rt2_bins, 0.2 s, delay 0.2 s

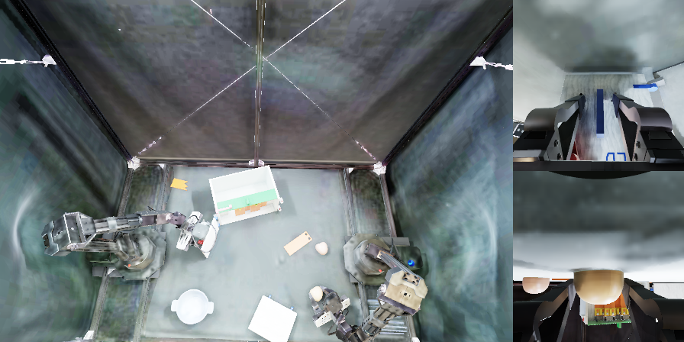R -137 -251 20, 74 44 -50, -51 86 0, 45. L 51 201 69, -17 -54 -82, 95 -30 0, 32. Camera -238 6 1242, 46 0 -89, 2 -100 2

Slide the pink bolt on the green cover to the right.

0 128 128 128 128 128 128 94 131 139 166 128 129 129 121
